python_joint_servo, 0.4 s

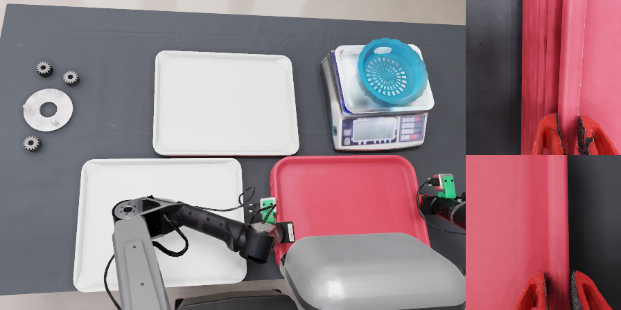R joints 2 84 -47 -57 -43 67, 293 -481 86, 47 -1 -88, -3 -100 0, 11. L joints -2 163 -41 57 89 -114, 226 -42 80, 16 -46 -87, -1 -89 46, 9. Camera 183 206 1010, 27 -14 -95, -7 -99 13
right.servo_j([0.041, 1.470, -0.820, -1.002, -0.752, 1.176])
right.gripper.move(0.011)
left.servo_j([-0.035, 2.846, -0.720, 0.988, 1.546, -1.986])
left.gripper.move(0.009)

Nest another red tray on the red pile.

right.servo_j([0.017, 1.478, -0.836, -1.019, -0.741, 1.185])
right.gripper.move(0.000)
left.servo_j([-0.018, 2.846, -0.731, 0.999, 1.537, -1.971])
left.gripper.move(0.000)
